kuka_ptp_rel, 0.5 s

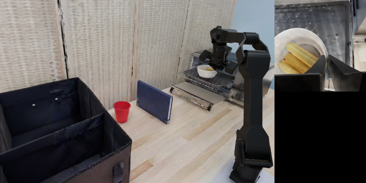R joints -42 121 114 -50 17 41, 359 -397 190, 18 -57 -80, -98 -8 -16, 3. Camera -84 541 513, 68 -59 -45, -64 -77 5

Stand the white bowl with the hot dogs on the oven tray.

PTP_REL {A1 -2.40, A2 5.49, A3 1.09, A4 4.28, A5 -0.07, A6 -0.25}
GRIP(0.0)
